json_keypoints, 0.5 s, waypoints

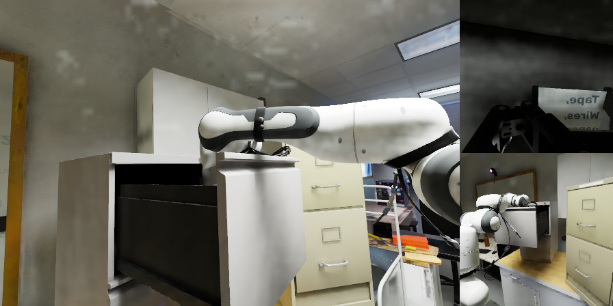R 477 146 -131, -37 17 -91, -27 92 28, 69. Camera 130 442 73, 75 -66 8, -66 -75 -4
{"arm": {"points": [521.4, 125.7, -21.7, 488.7, 104.7, -143.7, 464.5, 186.7, -118.8]}}

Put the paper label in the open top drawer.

{"arm": {"points": [527.5, 115.4, -35.5, 491.4, 112.4, -153.2, 479.2, 163.7, -137.9]}}
